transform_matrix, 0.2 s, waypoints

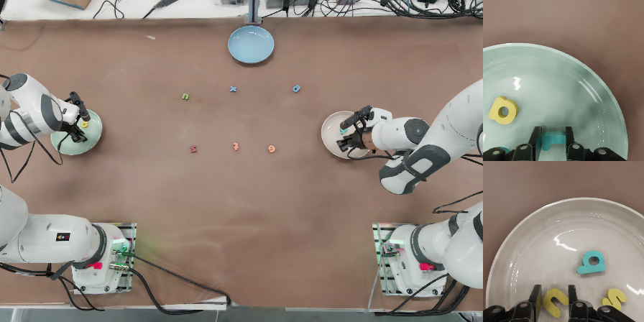R 376 -336 30, 32 22 -92, 56 -83 -1, 26. L 406 668 25, -1 0 -100, -82 -58 1, 25. Camera -53 29 1036, 33 2 -94, 0 -100 -2
right matrix: 0.764 0.562 0.316 0.376 0.516 -0.827 0.223 -0.336 0.387 -0.008 -0.922 0.030; gripper: 0.026
left matrix: 0.578 -0.816 -0.005 0.406 -0.816 -0.578 -0.004 0.668 0.000 0.007 -1.000 0.025; gripper: 0.025

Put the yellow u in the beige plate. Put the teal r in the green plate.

right matrix: 0.766 0.550 0.332 0.379 0.504 -0.835 0.219 -0.344 0.398 0.000 -0.917 0.032; gripper: 0.005
left matrix: 0.573 -0.819 0.001 0.406 -0.819 -0.573 -0.004 0.669 0.004 0.001 -1.000 0.026; gripper: 0.044
